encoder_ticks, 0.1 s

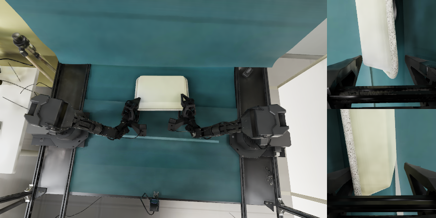R joints 3 17 43 -94 60 67, 164 -107 75, 86 34 -38, 42 -5 91, 69. L joints -7 16 47 94 61 -68, 137 114 60, 82 -40 -41, -42 6 -90, 68. Camera -145 -17 987, 28 0 -96, 5 -100 1
2081,2238,2541,980,2731,2812,69,1968,2232,2583,3120,2738,1275,68

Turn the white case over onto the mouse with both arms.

2202,2198,2572,1054,2768,2797,68,1883,2182,2606,3037,2787,1273,69
